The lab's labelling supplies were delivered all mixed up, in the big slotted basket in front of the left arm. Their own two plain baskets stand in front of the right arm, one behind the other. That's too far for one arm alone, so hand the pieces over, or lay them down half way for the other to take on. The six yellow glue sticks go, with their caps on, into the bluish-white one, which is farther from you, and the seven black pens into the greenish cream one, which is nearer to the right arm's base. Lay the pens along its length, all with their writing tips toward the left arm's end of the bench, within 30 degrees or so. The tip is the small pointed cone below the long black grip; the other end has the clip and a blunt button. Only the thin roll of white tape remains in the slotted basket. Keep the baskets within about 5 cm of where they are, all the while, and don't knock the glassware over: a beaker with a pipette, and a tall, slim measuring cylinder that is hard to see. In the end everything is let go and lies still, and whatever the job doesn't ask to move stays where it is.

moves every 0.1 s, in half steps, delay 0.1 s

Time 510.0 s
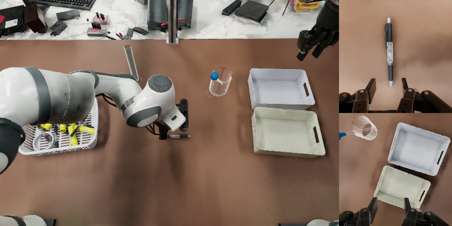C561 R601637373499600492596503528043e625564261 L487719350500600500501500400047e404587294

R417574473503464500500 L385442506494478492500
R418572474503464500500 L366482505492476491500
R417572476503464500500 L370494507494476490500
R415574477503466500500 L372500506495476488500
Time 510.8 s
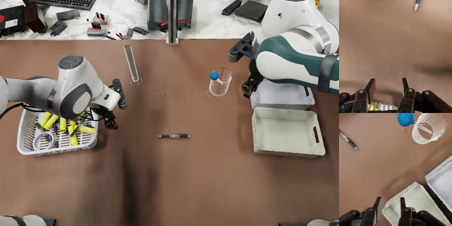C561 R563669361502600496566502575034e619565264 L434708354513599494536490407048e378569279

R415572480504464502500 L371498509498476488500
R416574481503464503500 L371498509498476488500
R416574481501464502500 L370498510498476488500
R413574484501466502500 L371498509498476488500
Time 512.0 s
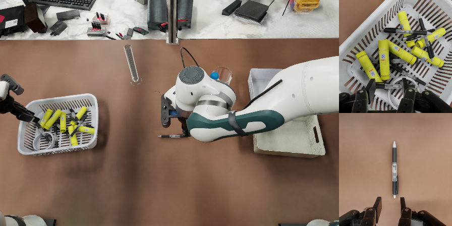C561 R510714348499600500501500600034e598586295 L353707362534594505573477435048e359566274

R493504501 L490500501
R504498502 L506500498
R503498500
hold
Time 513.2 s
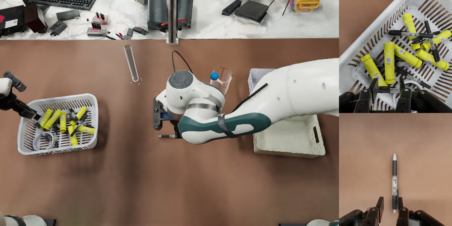C561 R502718348499600500501500600026e593592298 L355711367533594503573477436038e359568280

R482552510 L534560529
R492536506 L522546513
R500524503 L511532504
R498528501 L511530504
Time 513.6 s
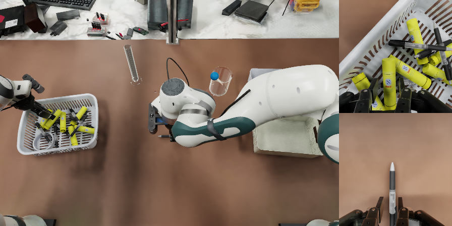C561 R499728349500600499501501600026e588599301 L362722371533594503573476436038e361573292

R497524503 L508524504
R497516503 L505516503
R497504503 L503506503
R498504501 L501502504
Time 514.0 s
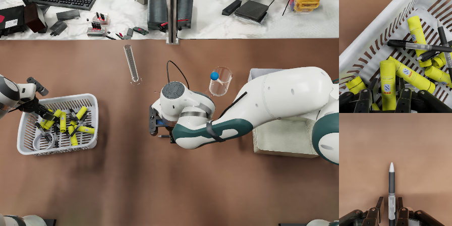C561 R499732349500600499501501600026e587601302 L364726372533594503573477436038e361575295

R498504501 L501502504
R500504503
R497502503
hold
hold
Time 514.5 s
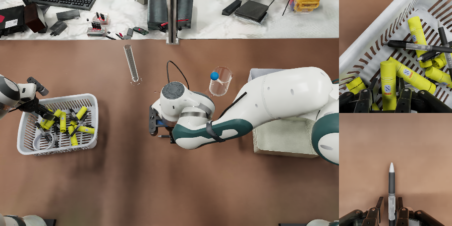C561 R498732349500600500501500600026e587601302 L364727372533594503573477436038e361575295

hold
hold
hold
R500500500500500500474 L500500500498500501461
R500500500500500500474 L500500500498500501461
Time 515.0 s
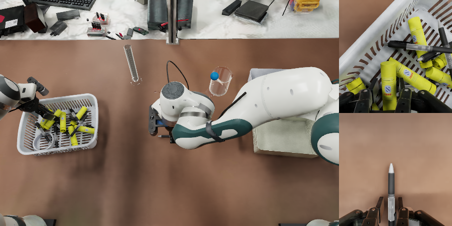C561 R498732349500600500501500600025e587602302 L364727372533594503573477436037e361575296

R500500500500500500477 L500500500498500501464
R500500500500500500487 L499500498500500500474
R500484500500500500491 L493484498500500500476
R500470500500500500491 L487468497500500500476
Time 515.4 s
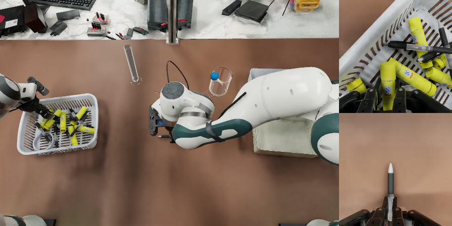C561 R498732349500600500501500600009e587601302 L364727372533594503573477436024e361575295

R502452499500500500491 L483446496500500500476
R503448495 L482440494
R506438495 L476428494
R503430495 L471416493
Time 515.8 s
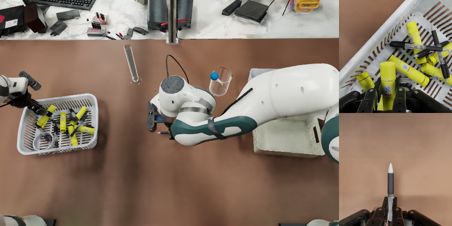C561 R498723350500600501501499600009e589597299 L360716372533594503573477436024e361571288

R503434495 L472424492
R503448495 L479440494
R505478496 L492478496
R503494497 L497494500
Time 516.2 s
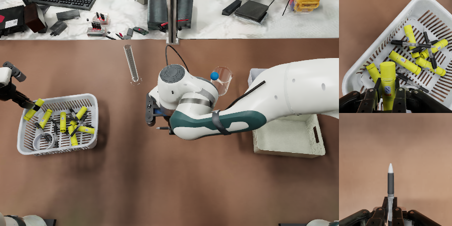C561 R498711349500600501501499600009e591591296 L355702371533594503573477436024e360567278

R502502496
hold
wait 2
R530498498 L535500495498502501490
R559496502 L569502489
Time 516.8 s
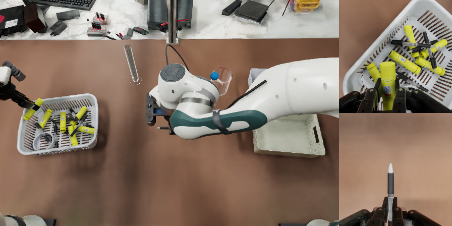C561 R499710349500600500501500600009e593590296 L356702371533594503573476436024e360567277

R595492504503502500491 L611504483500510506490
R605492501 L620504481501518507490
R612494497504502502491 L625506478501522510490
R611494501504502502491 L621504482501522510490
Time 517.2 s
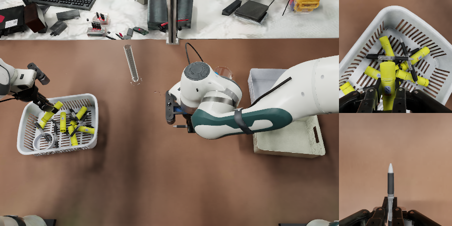C561 R518709350500600501502499600009e602582291 L379703368529596499566479428024e365566275

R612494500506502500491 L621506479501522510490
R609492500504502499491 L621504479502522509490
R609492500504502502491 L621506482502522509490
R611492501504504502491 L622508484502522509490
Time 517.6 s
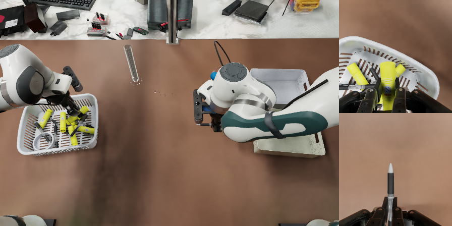C561 R542708351501600505504495600009e611573282 L406704363522597495554484417024e370566275

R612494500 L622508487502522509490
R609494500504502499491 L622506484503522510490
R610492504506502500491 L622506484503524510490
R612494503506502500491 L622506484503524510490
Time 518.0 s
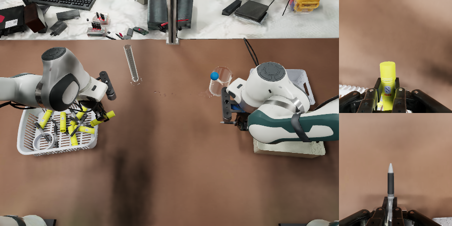C561 R566707352501600508506492599009e618567272 L432705359515599494539489408024e377569279

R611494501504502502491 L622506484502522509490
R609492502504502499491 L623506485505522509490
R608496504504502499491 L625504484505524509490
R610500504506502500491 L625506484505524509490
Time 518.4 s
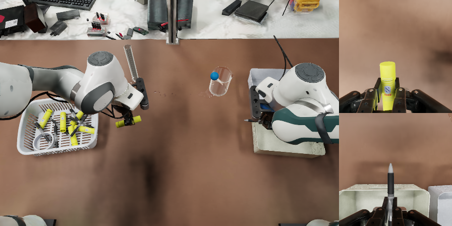C561 R590705353501599511508489599009e622565264 L459706355507600495521494402024e387573285

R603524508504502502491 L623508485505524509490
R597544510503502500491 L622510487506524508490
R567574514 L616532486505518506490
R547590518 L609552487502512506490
